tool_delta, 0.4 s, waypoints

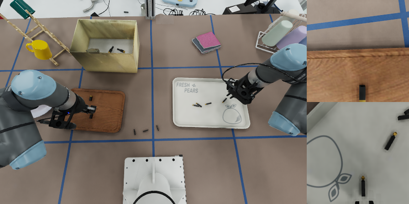R 393 610 227, 0 100 0, -68 0 73, 17. L -311 607 141, 0 100 0, -99 0 13, 19. Camera 648, 0 95 30, 100 0 0

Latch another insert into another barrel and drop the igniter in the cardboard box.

R514500517500500499501 L512500516500500500501
